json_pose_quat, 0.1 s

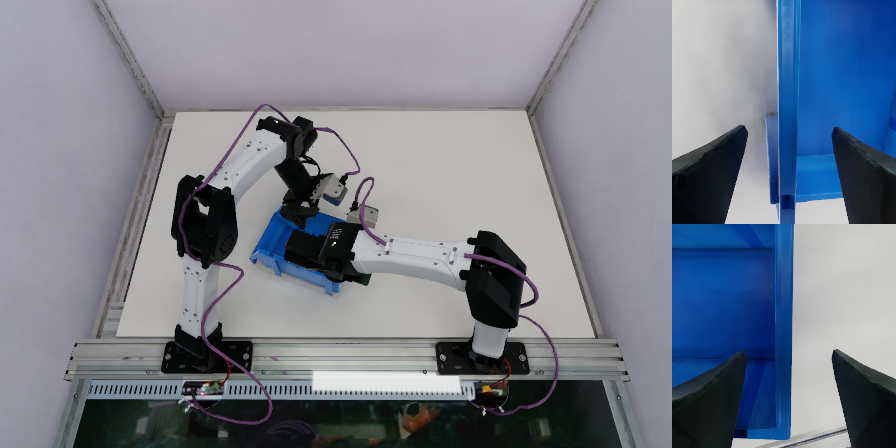R 186 -11 102, 57 -18 -80, -34 -94 -3, 61. L 317 85 89, -29 -44 -85, -92 38 12, 61. Camera -178 4 939, 49 2 -87, 1 -100 -1
{"right": {"position": [0.186, -0.011, 0.102], "rotation": [0.039, 0.934, -0.169, 0.311], "gripper": 0.061}, "left": {"position": [0.317, 0.085, 0.089], "rotation": [0.252, 0.549, -0.791, 0.101], "gripper": 0.061}}

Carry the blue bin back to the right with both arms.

{"right": {"position": [0.185, -0.012, 0.151], "rotation": [0.035, 0.933, -0.174, 0.313], "gripper": 0.062}, "left": {"position": [0.316, 0.083, 0.143], "rotation": [0.220, 0.586, -0.763, 0.159], "gripper": 0.062}}
